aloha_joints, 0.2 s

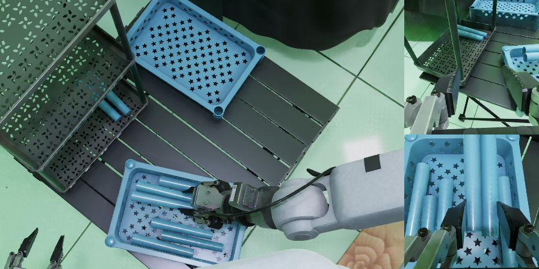R joints -11 42 -85 115 52 -13 20, 255 33 88, 27 61 -75, 92 -40 1, 35. L joints 137 -58 -52 -120 -27 -14 22, 224 290 191, 79 -37 -50, -42 -91 0, 45. Camera 102 25 1334, 22 -4 -97, -19 -98 0
[2.383, -1.009, -0.911, -2.086, -0.468, -0.237, 0.378, 0.45, -0.188, 0.729, -1.488, 2.016, 0.909, -0.235, 0.355, 0.35]

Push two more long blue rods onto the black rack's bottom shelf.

[2.383, -1.009, -0.911, -2.086, -0.468, -0.237, 0.378, 0.45, -0.243, 0.852, -1.398, 1.932, 1.014, -0.216, 0.486, 0.00]
